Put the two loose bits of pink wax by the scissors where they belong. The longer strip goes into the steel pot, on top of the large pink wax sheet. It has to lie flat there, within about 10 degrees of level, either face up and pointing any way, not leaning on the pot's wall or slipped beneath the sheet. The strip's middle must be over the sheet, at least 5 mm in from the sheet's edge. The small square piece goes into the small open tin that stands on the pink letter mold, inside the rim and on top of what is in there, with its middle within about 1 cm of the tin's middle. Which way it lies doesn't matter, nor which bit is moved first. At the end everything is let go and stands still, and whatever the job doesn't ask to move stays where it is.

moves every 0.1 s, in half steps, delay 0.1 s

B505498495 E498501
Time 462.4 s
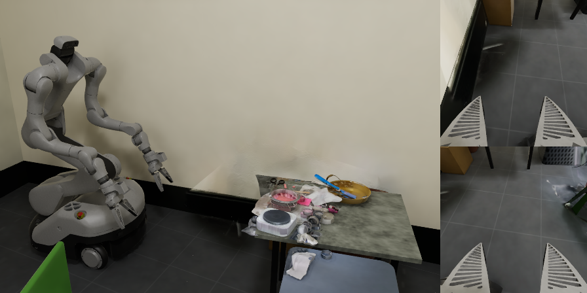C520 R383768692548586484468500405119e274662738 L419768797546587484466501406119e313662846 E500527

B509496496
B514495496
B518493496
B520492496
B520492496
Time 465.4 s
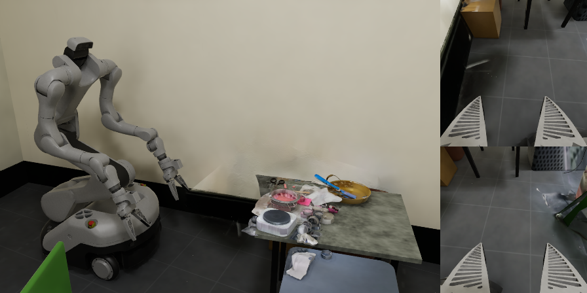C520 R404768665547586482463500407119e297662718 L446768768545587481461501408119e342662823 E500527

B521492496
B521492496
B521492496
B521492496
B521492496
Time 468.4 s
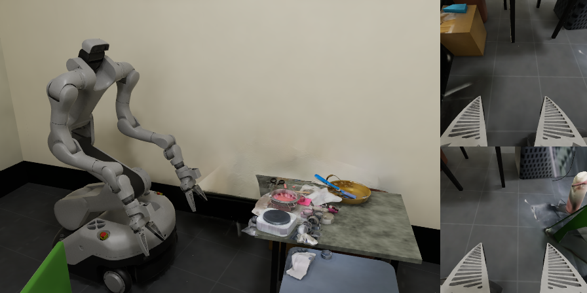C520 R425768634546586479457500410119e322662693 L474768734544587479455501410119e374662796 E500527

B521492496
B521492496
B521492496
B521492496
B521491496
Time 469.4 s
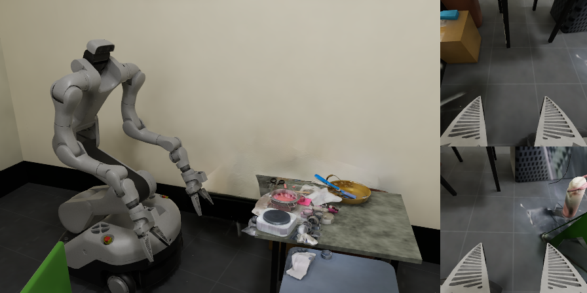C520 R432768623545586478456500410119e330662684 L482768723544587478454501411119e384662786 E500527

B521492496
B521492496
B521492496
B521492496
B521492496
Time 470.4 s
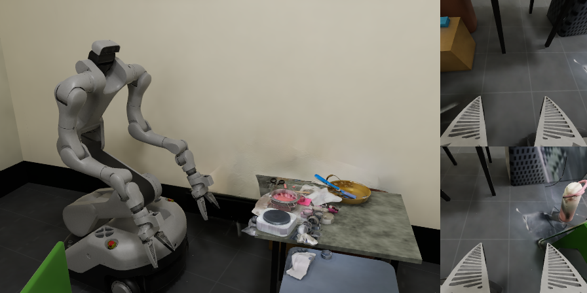C520 R438768612545586477454500411119e338662676 L491768711543587477452501412119e393662776 E500527

B521492496
B521492496
B516494497
B511496498
B507497499
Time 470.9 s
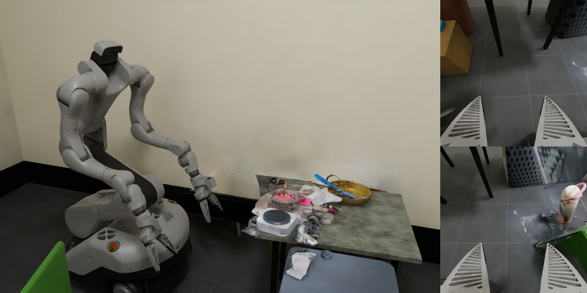C520 R441768607545586477453500412119e342662672 L495768705543587476451501413119e398662771 E500527

hold
hold
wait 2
L510482506
L518464513501504502500
L536430528503508505500
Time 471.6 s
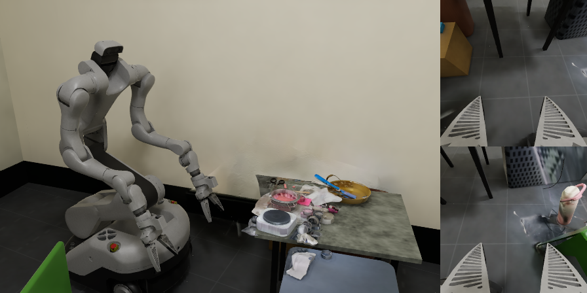C520 R442768606545586477453500412119e342662671 L496766705542587476450500413119e400661772 E500527

L550404537504508507500
L555390538507508508500
L549392535505512504500
L535430522505506504500
L529432532512504509500e652396599
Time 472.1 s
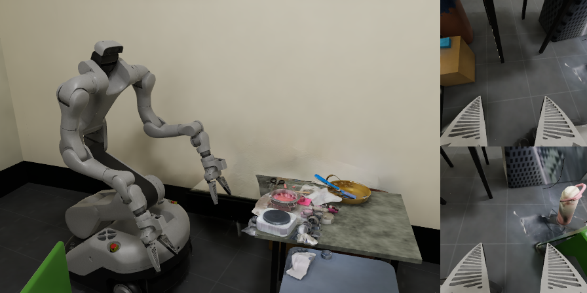C520 R442768606545586477453500412119e342662671 L506743710536590474443498418119e416657780 E500527

L529408541518506515500e682360592
L538370557522508520500e703322583
L544338572527510524500e717282571
L545312587531510527500e717254550
L549288601534510529500e712220532
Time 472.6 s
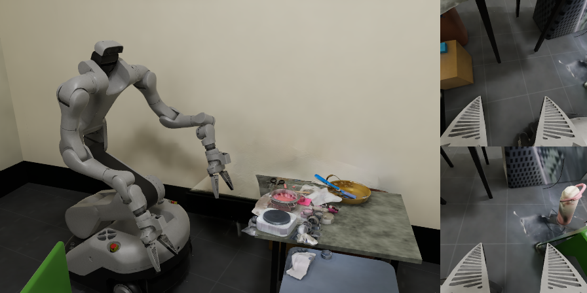C520 R442768606545586477453500412119e342662671 L507734707528592474438497422119e437642790 E500527

L550270612538508532500e701184513
L557256624541504532500e680164490
L562246635541498530500e648156471
L572240639542490527500e612162455
L567266625535484522500e574198457
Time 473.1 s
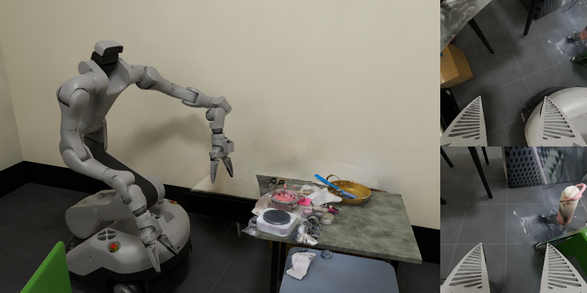C520 R442768606545586477453501412119e342662671 L504713709509599486425497434119e465609787 E500527

L559290611527480517500e545230462
L555324595519480510500e520286478
L552358574512480505500e503342494
L546394546503484501500e495396503
L541434507496492493500e492450507
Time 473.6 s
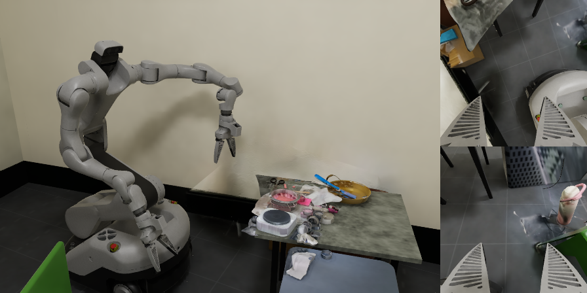C520 R442768606545586477453501412119e342662671 L508690723498600501428500430119e475577780 E500527

L516476496
L502496499
L503496496
L503496496
hold
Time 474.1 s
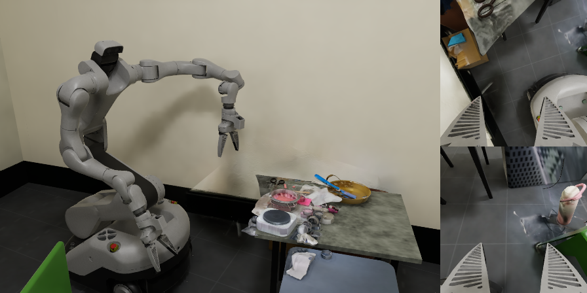C520 R442768606545586477453501412119e343662671 L511684724500600500429500429119e474571781 E500527

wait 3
B507499500
B512499500
B517499501
B520499501
B521499500
B522499500
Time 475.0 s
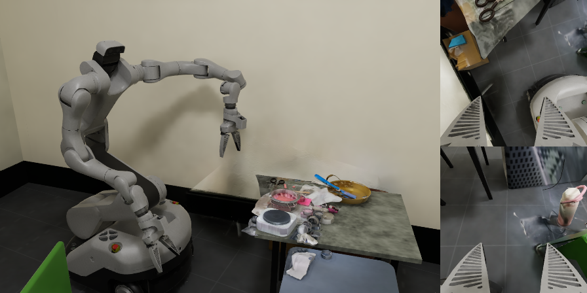C520 R445768605545586477453501412119e345662669 L514684722500600500430500429119e477571779 E500527

B522499500
B522499500
B522499500
B522499500
B522500500
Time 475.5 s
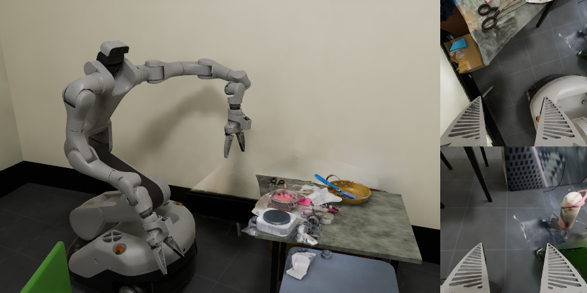C520 R450768602545586477453501412119e350662666 L520684719500600500430500429119e482571776 E500527

B522500501
B522500501
B522499500
B522499500
B522499500
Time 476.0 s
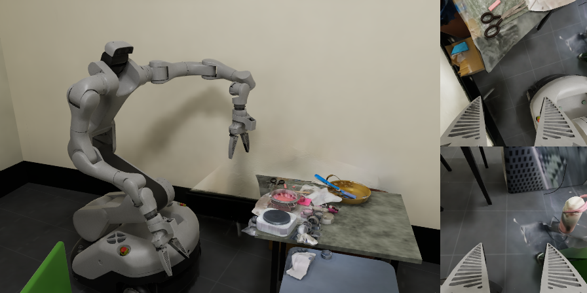C520 R456768599545586477453501412119e356662663 L525684716500600500430500429119e488571774 E500527

B522499500
B522499500
B522499501
B522499501
B522499500
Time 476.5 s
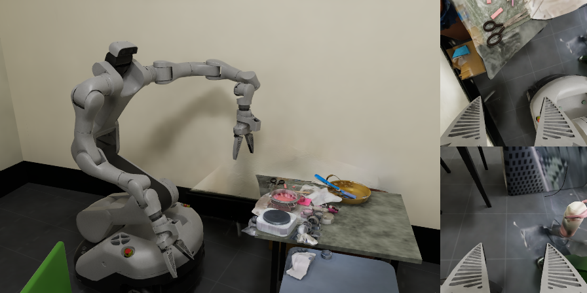C520 R461768596545586477453501412119e362662660 L531684713500600500430500429119e493571771 E500527

B522499500
B522499500
B522499500
B522499500
B522499500
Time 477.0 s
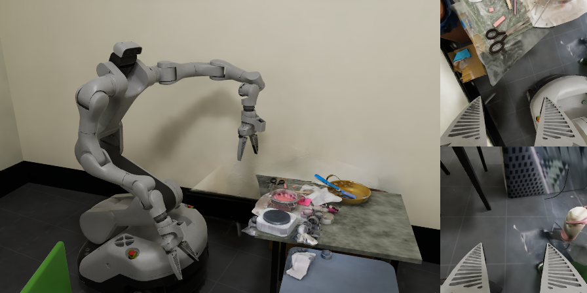C520 R467768593545586477453501412119e367662657 L536684710500600500430500429119e499571768 E500527

B522499501
B522499501
B522499500
B522500500
B522500500
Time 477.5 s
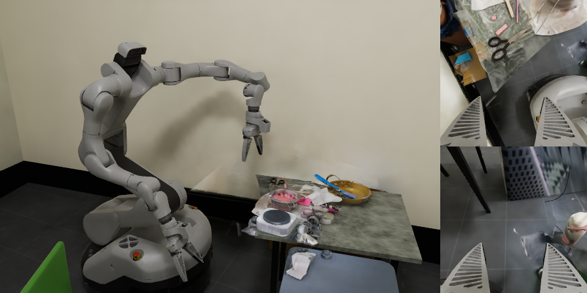C520 R472768590545586477453501412119e373662654 L542684707500600500430500429119e504571765 E500527

B522500500
B522499501
B522499500
B522499500
B523499500
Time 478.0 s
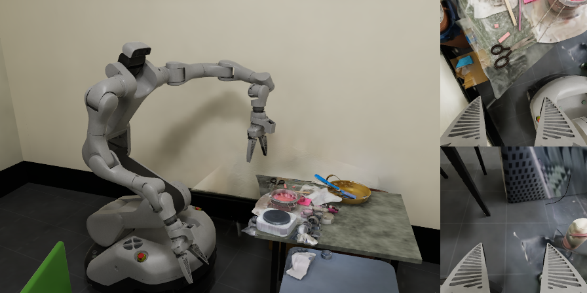C520 R478768587545586477453501412119e378662652 L547684704500600500430500429119e510571762 E500527

B523499500
B523499500
B522499501
B522499501
B522499500
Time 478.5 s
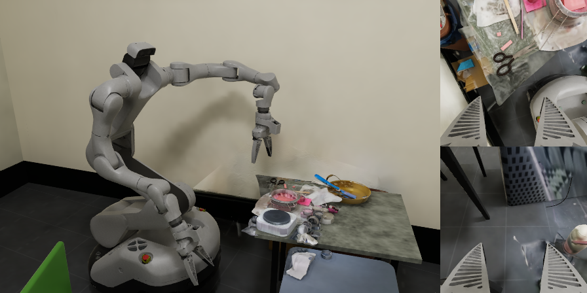C520 R483768584545586477453501412119e384662649 L553684701500600500430500429119e515571759 E500527

B522499500
B522499500
B522499500
B522499501
B522499501
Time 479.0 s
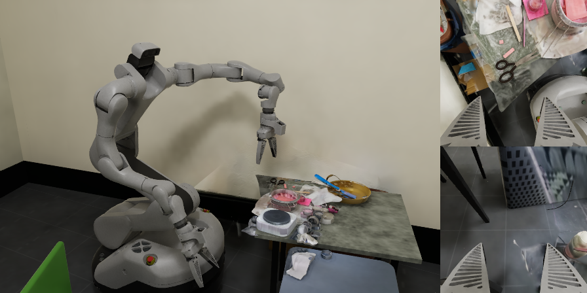C520 R489768581545586477453501412119e389662646 L559684698500600500430500429119e521571756 E500527

B522499500
B522499500
B522499500
B522500501
B522500501
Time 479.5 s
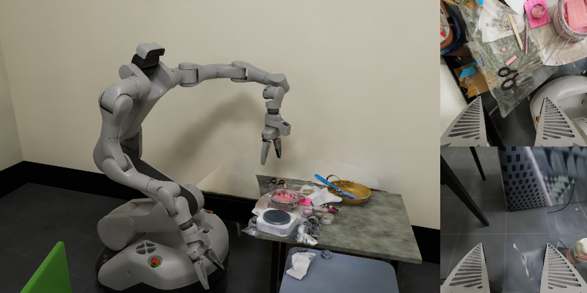C520 R494768578545586477453501412119e395662643 L564684696500600500430500429119e526571753 E500527

B522500500
B522499500
B522499501
B522499501
B522499500
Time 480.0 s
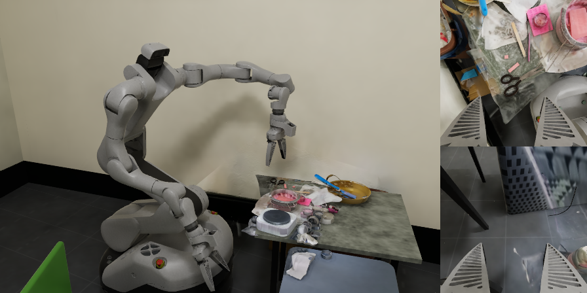C520 R500768576545586477453501412119e400662640 L570684693500600500430500429119e532571750 E500527

B522499500
B522499501
B522499501
B522499501
B522499500
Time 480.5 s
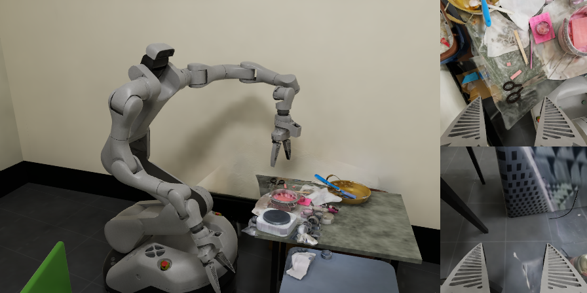C520 R506768573545586477453501412119e406662637 L575684690500600500430500429119e537571747 E500527

B522499500
B522499500
B522499501
B517499501
B513499500
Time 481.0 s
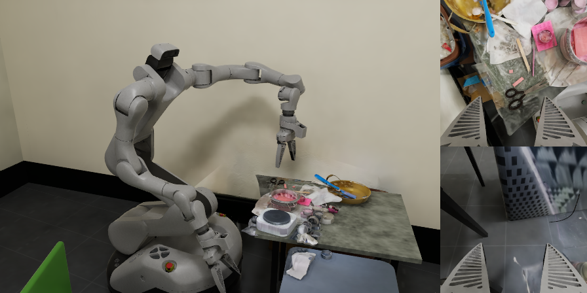C520 R511768570545586477453501412119e411662634 L581684687500600500430500429119e542571745 E500527

B508499500
hold
hold
hold
hold
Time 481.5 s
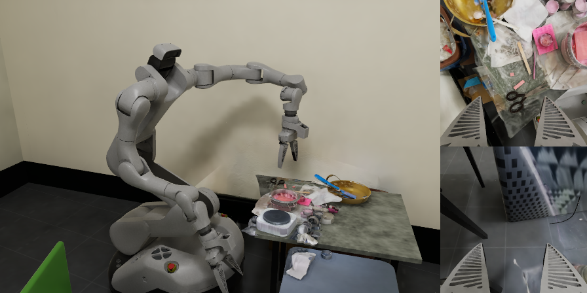C520 R513768569545586477453501412119e413662633 L582684686500600500430500429119e545571743 E500527

L499506498500504500460
L498512496500508500460
L493524492501528502460e506466474
L491532487503544501460e508452461
L496524480500560500460e507462467
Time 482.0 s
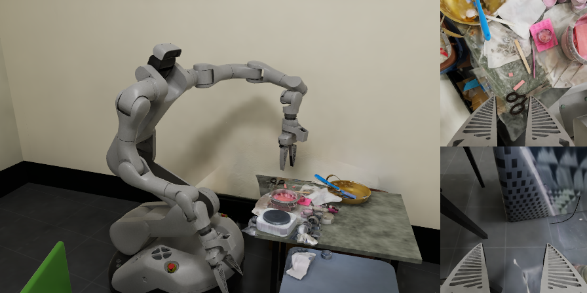C520 R513768569545586477453501412119e413662633 L582689686500600500424500435053e545569742 E500527

L498526476499570498480e505480477
L489536481501576502495
L484542484501582502500
L483546486502582504500
L482546485502580504500e505486477
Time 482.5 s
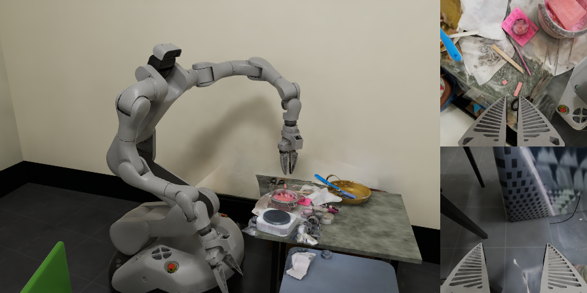C520 R513768569545586477453501412119e413662633 L583696684501600500403501475021e546565737 E500527

L485536485501558502500
L490522482498526501500
L499516494500508500500
L496514502
L497510504
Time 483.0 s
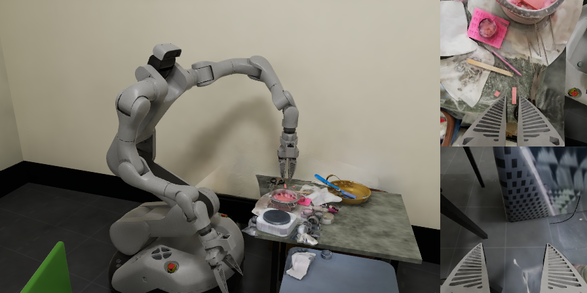C520 R513768569545586477453501412119e413662633 L581703681500600500400500507021e547565734 E500527

L497506504
L500504504
L499504503
L499504503
L499504503
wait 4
L498506501
L498514501
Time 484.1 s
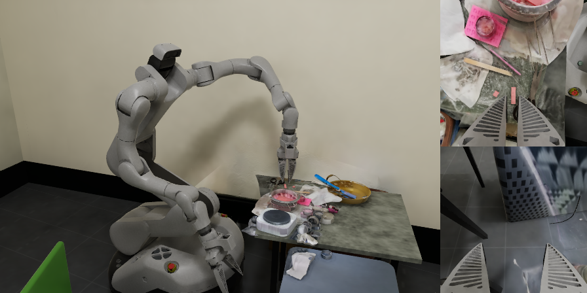C520 R513768569545586477453501412119e413662633 L581705681500600501400500508021e548565733 E500527

L498518501
L497518499
L497516499
L496514497
L498510496
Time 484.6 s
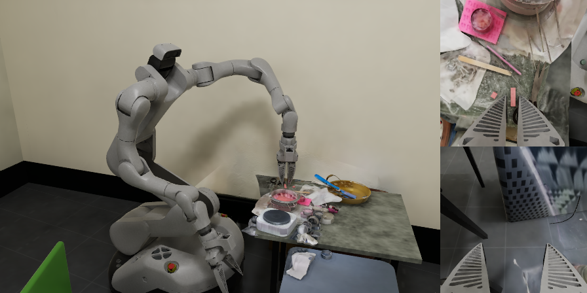C520 R513768569545586477453501412119e413662633 L581709682500600501400500508021e548567732 E500527

L497506495
L499502494
L499500494
L499500494
L499498494
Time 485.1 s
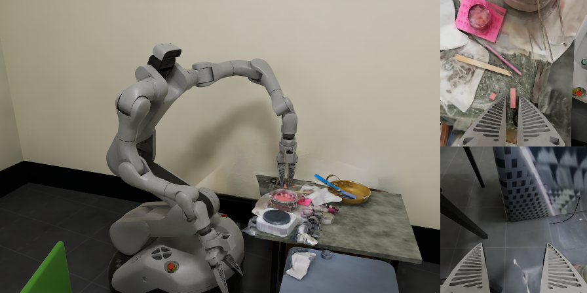C520 R513768569545586477453501412119e413662633 L581711682500600501400500508021e548569732 E500527

L497498495
L497498495
L499498494
L499498494
L497498495
L497498495
L498498496498500501495
L498498496498500501495
L498498496498500501494
L499498498498500501494
L499498498500500500495
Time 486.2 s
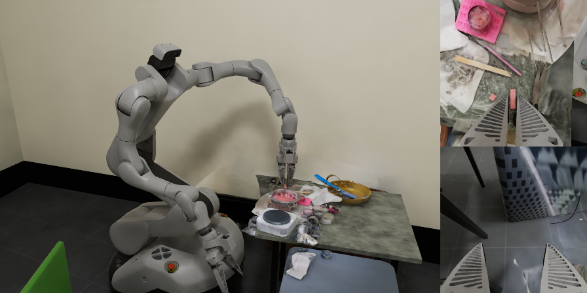C520 R513768569545586477453501412119e413662633 L581711682500600500400500508013e548569732 E500527

L500498500500500500495
L500498500500500500495
L500498500500500500495
L500500500500500500495
L500500500500500500495
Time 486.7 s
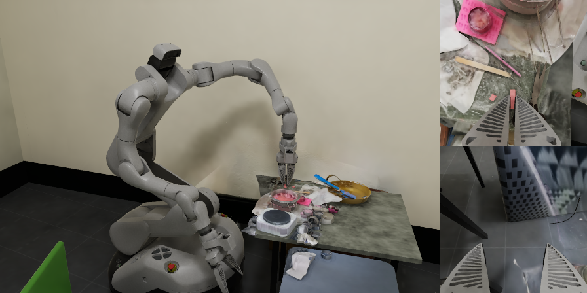C520 R513768569545586477453501412119e413662633 L580710681500600500400500508008e548568732 E500527

L500500500500500500507
hold
hold
hold
L500484500
L500466500
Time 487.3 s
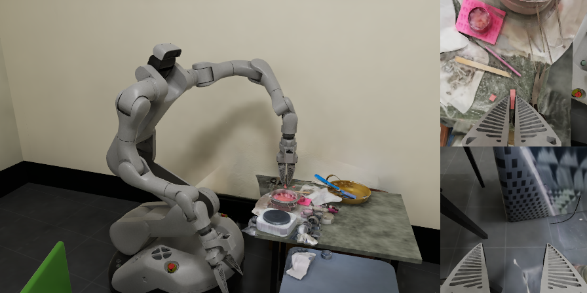C520 R513768569545586477453501412119e413662633 L580710681500600500400500509008e548568732 E500527

L501430490
L501404481
L496408447499496498500
L491422421499494498500
L485452410502494499500
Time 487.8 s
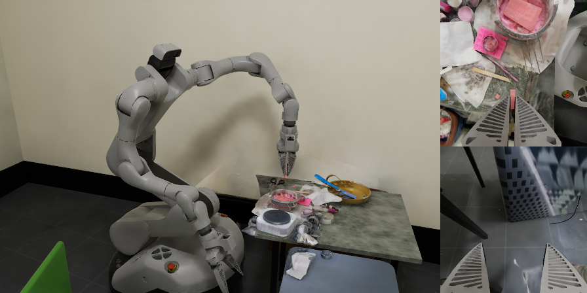C520 R513768569545586477453501412119e413662633 L579692673500600499400500506008e547560731 E500527

L483470402502492499500
L477490399503492501500
L477502399503492501500
L474512398503494501500e495506386
L474520398503496501500e485506381
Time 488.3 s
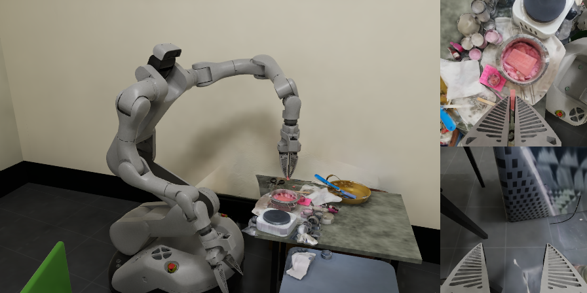C520 R513768569545586477453501412119e413662633 L575685647500600499400500499008e548560711 E500527

L486520403
L482528416500500500500
L485532451
L488530474e484502458
L494516489e489492476
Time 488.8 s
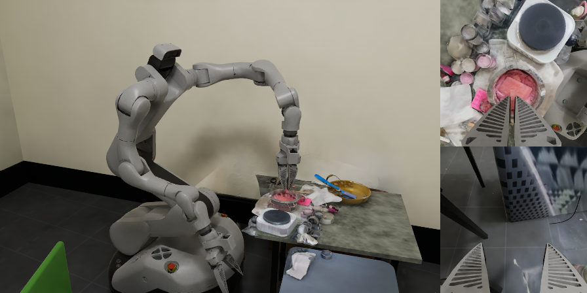C520 R513768569545586477453501412119e413662633 L571691630499600501400500497008e546563691 E500527

L507498487
L502498492
L500500496
hold
hold
hold
